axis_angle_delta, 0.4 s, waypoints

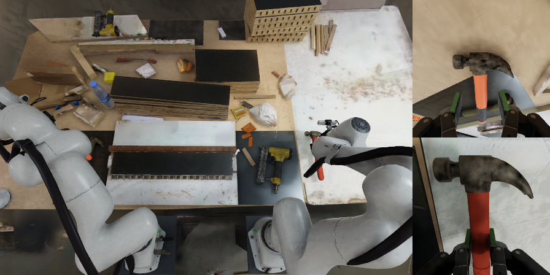R 379 -548 39, 1 0 -100, 0 -100 0, 27. L 458 756 75, -22 -35 -91, 85 -53 -1, 58. Camera 53 12 1137, 34 -1 -94, 0 -100 1

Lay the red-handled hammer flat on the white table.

right position: -0.2 0.0 0.1; rotation: -0.07 1.00 0.05 0.6; gripper: 0.0
left position: 0.0 -0.1 0.4; rotation: -0.44 -0.68 -0.59 0.6; gripper: 5.8
